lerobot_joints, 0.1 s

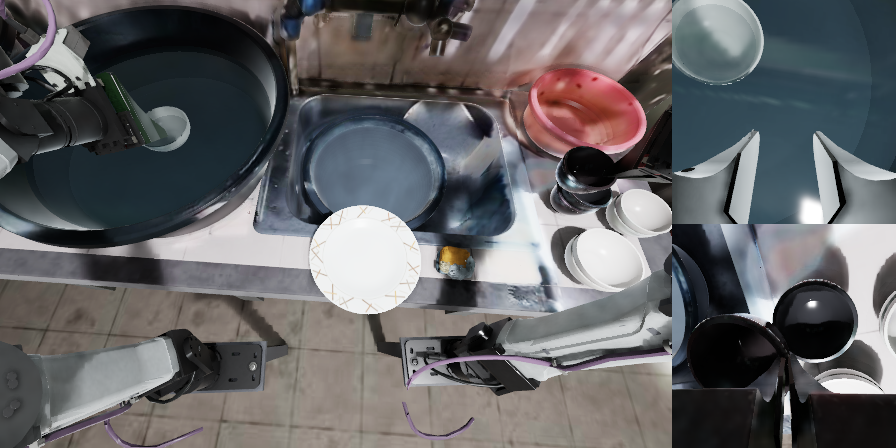R joints -49 106 95 -56 -22 -21, 304 -504 355, 52 -3 -86, -35 -92 -18, 3. L joints 25 85 65 -23 27 5, 384 323 369, 77 -15 -62, 1 -97 25, 45. Camera 42 4 752, 39 -2 -92, -2 -100 2
{"right_j1.pos": -49.2, "right_j2.pos": 106.1, "right_j3.pos": 95.2, "right_j4.pos": -56.3, "right_j5.pos": -21.8, "right_j6.pos": -21.0, "right_grip.pos": 3, "left_j1.pos": 24.6, "left_j2.pos": 85.1, "left_j3.pos": 64.6, "left_j4.pos": -23.1, "left_j5.pos": 27.4, "left_j6.pos": 5.4, "left_grip.pos": 51}

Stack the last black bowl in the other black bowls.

{"right_j1.pos": -52.5, "right_j2.pos": 111.2, "right_j3.pos": 103.7, "right_j4.pos": -62.3, "right_j5.pos": -24.2, "right_j6.pos": -23.8, "right_grip.pos": 0, "left_j1.pos": 28.6, "left_j2.pos": 90.7, "left_j3.pos": 69.5, "left_j4.pos": -24.0, "left_j5.pos": 29.4, "left_j6.pos": 7.2, "left_grip.pos": 53}
